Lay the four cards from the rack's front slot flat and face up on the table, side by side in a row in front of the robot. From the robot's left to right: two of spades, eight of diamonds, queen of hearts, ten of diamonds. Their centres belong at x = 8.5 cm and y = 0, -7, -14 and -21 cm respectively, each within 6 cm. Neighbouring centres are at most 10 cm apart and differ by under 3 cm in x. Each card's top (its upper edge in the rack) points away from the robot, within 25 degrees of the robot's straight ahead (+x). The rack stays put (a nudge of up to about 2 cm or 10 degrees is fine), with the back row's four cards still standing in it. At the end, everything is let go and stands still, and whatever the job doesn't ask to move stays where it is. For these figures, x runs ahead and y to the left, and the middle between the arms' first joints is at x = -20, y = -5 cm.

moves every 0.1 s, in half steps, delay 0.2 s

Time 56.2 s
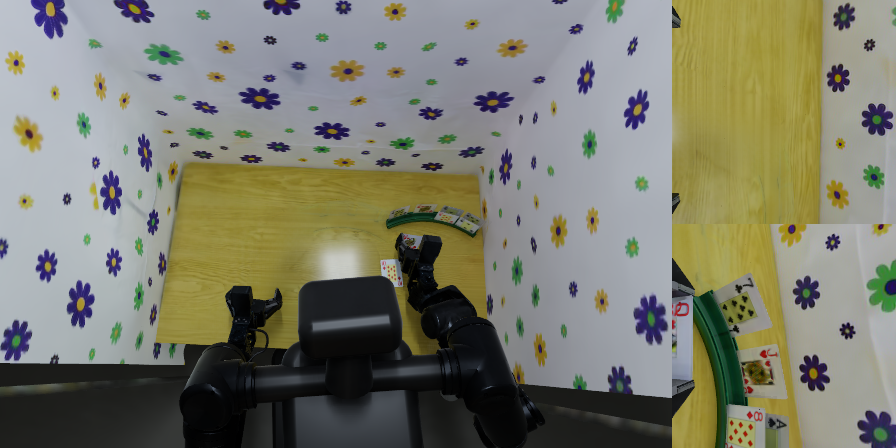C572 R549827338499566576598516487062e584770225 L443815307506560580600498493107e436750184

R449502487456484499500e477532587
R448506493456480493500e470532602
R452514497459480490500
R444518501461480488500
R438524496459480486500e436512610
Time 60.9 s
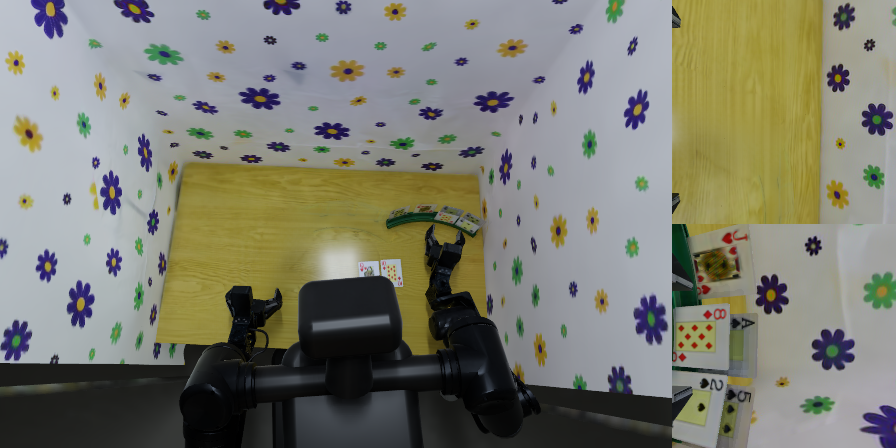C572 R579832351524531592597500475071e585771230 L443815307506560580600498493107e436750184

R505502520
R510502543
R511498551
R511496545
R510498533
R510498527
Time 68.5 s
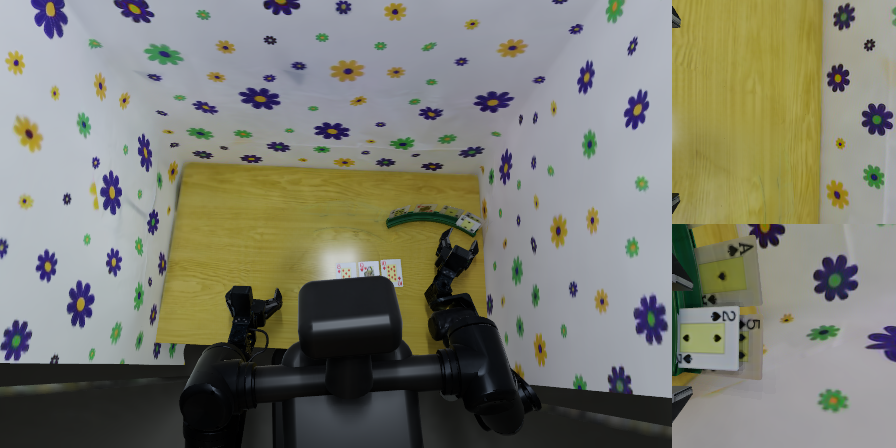C572 R592833346547531583587500451071e586772232 L443815307506560580600498493107e436750184

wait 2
R513502521
R524504541
R529498552
R529496550
R524496537
R518496527
R509498513500502498486
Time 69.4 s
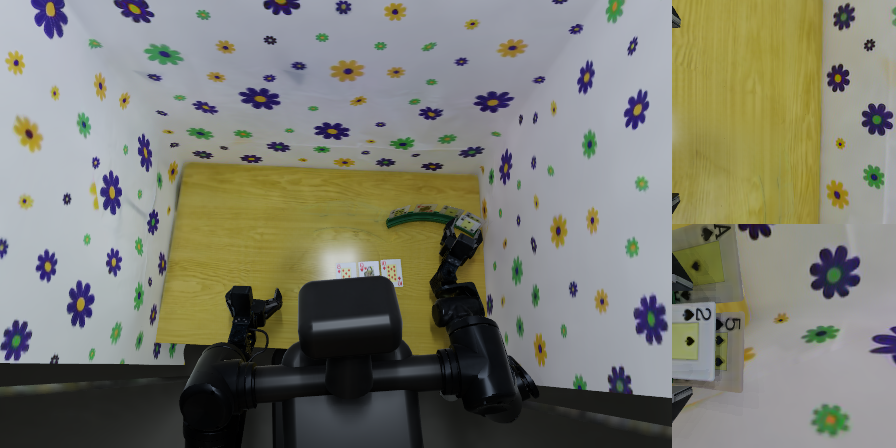C572 R597834356546531583587500451071e586773238 L443815307506560580600498493107e436750184

R506498504500502498486
R500494496502500498491
R498490494506500496500
R498482492506500496500
R498478492
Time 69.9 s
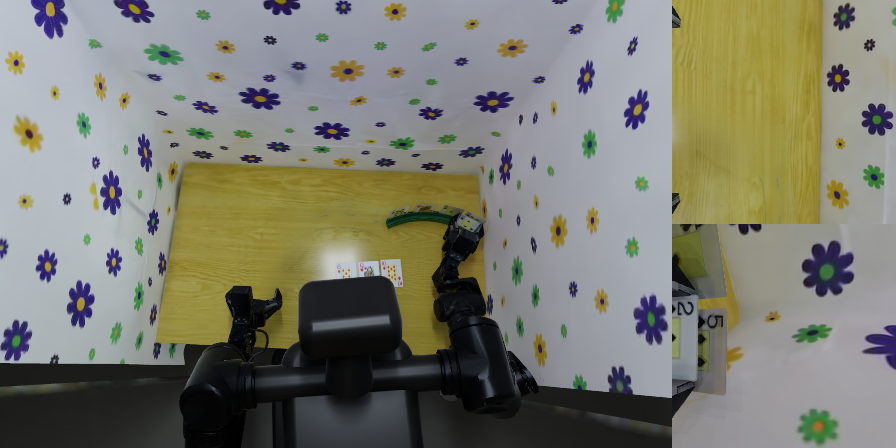C572 R598832357547528584587500451062e586773239 L443815307506560580600498493107e436750184

R498474494500500498506
R498478494
R500490494
R504496496
R504500496
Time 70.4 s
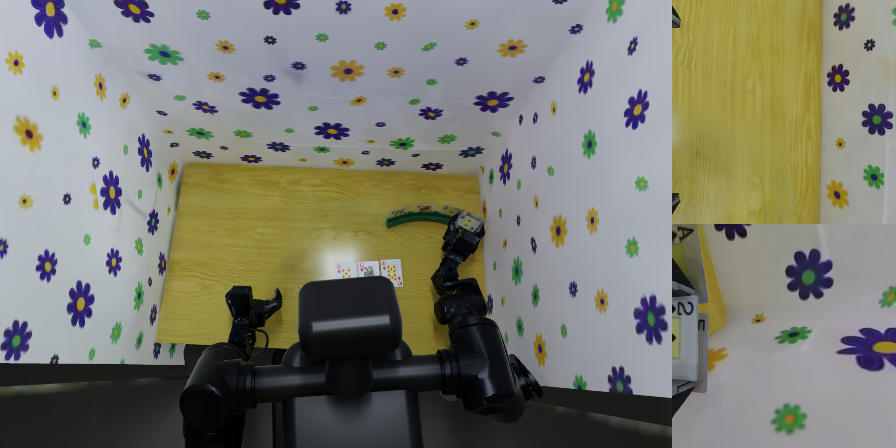C572 R597827356547527584587500451062e588772237 L443815307506560580600498493107e436750184

R504500498
hold
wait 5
R483494477500502502500
R464488456498502504500
R427492438487500509500
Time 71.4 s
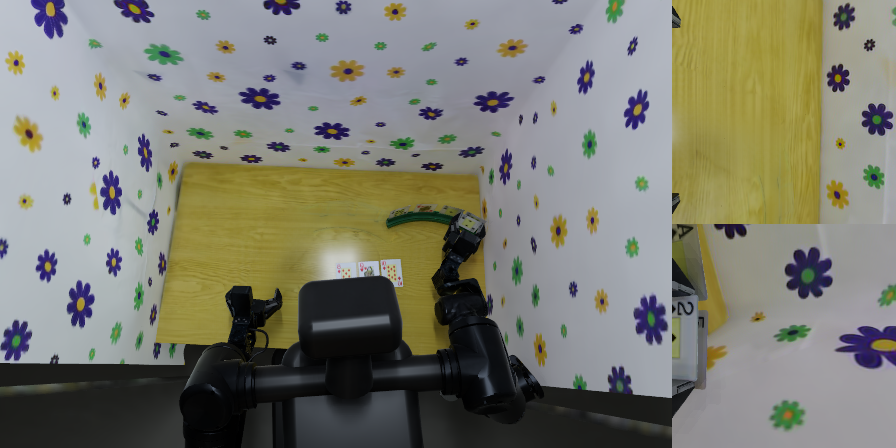C572 R597826355549527583586500449062e588771235 L443815307506560580600498493107e436750184

R400494428481500515500
R380496435477502523500
R373502441470504528500
R368500454468502530500
R366502462468502530500e448518499
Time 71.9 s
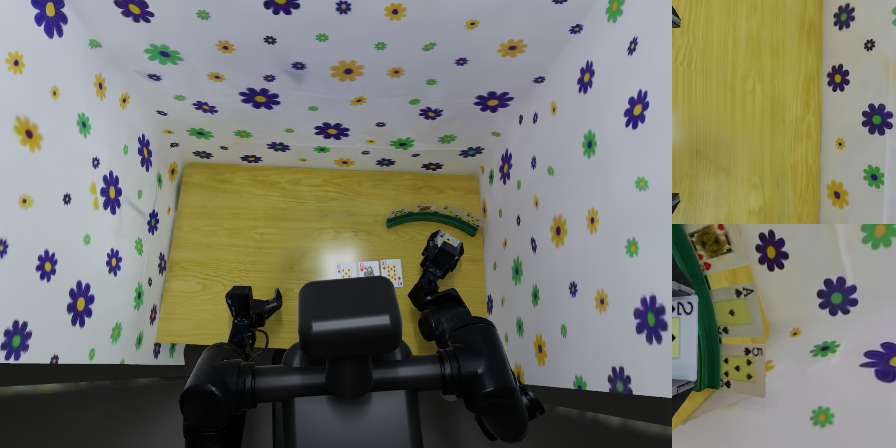C572 R573825338546549574584503446062e584770226 L443815307506560580600498493107e436750184

R363502472466494530500
R363502480464484530500
R377502487465474524500
R384502491467464520500
R394504496467460512500e489520582
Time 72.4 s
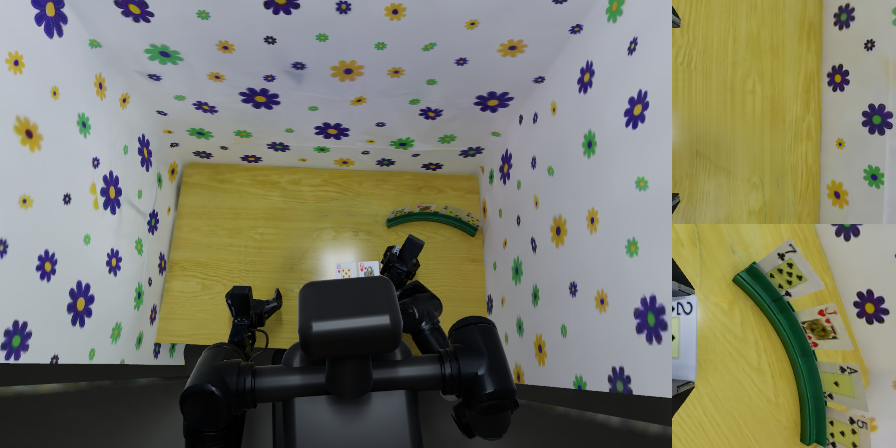C572 R540829328523582552588505453062e574774231 L443815307506560580600498493107e436750184

R400506498467460508500e484518595
R400510504470458504500
R395512506470458500500
R384518503470460498500
R376522505470464498500e431488620
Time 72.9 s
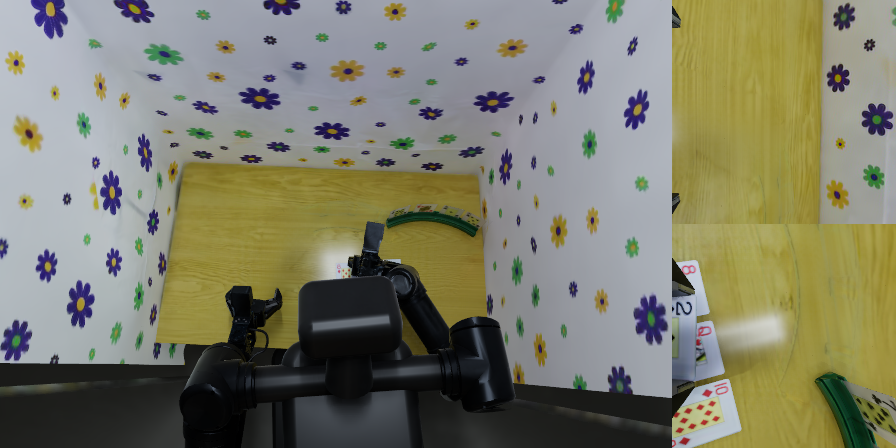C572 R513833323501597526599502489062e566777251 L443815307506560580600498493107e436750184

R382532503476478499500e436482606
R399542510484490495500
R434544504492496498500
R473540508
R496538504e510490531
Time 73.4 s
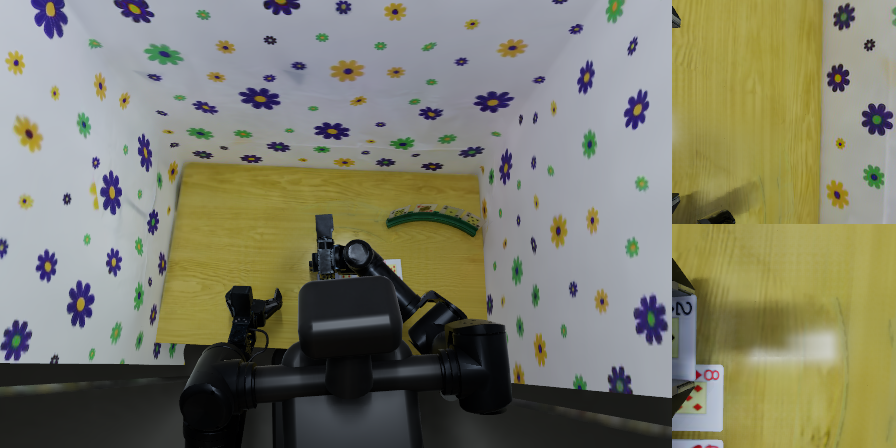C572 R487843322499600507600500505062e553775272 L443815307506560580600498493107e436750184

R498532502e514490529
R506518506502498498514
R506506504500498498509
R502500502500500500505
Re507496510
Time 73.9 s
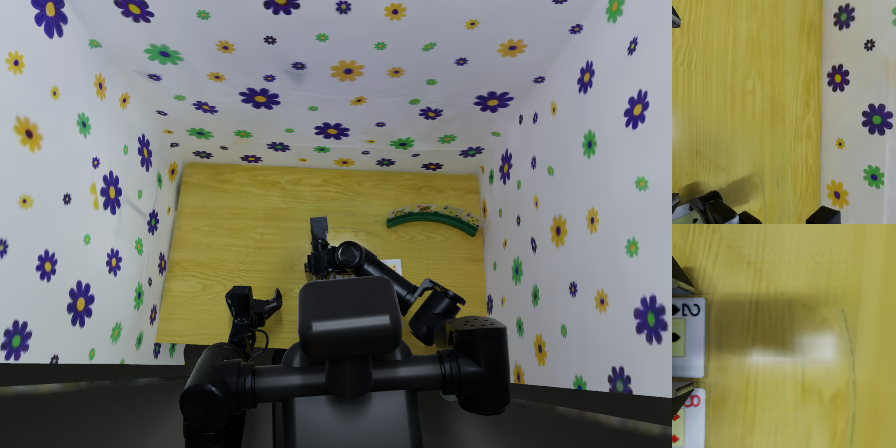C572 R486849323500600506600500506072e553773278 L443815307506560580600498493107e436750184

Re507496510
R502500506
hold
hold
hold
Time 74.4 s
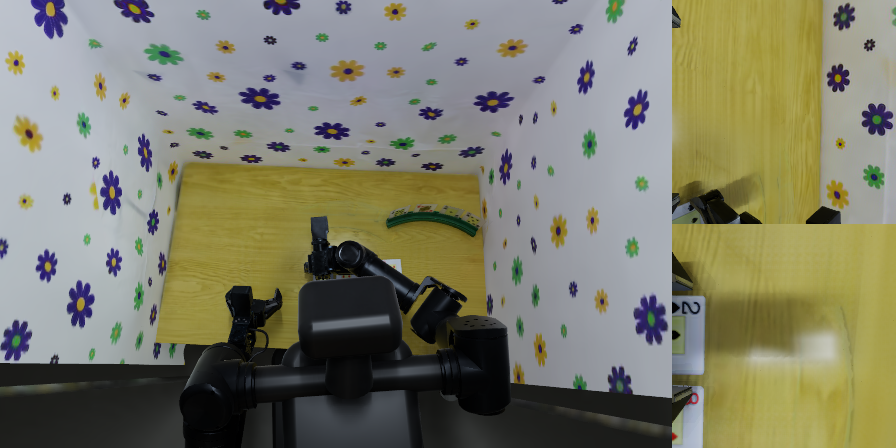C572 R486849323500600507600500506072e554773279 L443815307506560580600498493107e436750184

hold
hold
hold
R502480498
R504458496
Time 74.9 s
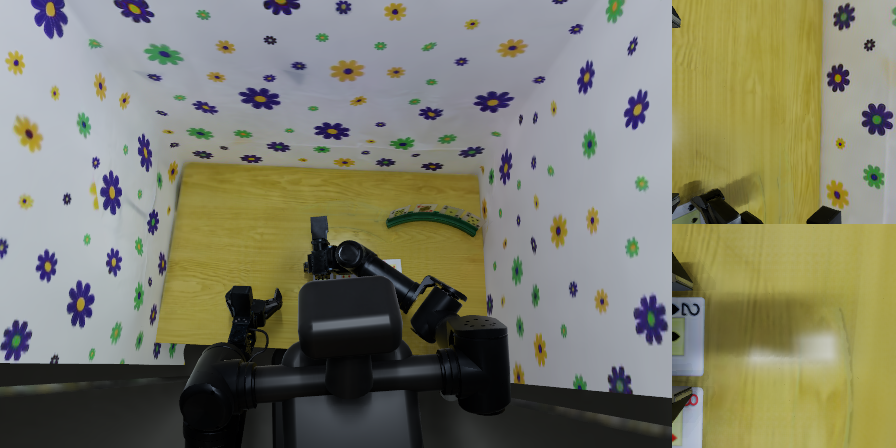C572 R486849323499600507600500505072e555773279 L443815307506560580600498493107e436750184

R519430487502498496500
R535412476504498494500e602464566
R548412467506500496500e641416630
R588414471511494483500e636380648
R579432481511494485500e588396605
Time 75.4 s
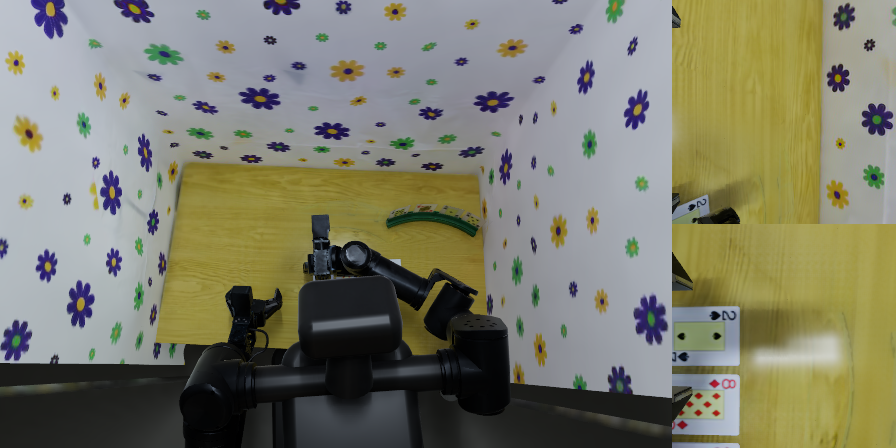C572 R489832317499600506600501503072e565768285 L443815307506560580600498493107e436750184

R548448497510494493500
R518474499
R506492500e503484514
Re499490510
hold
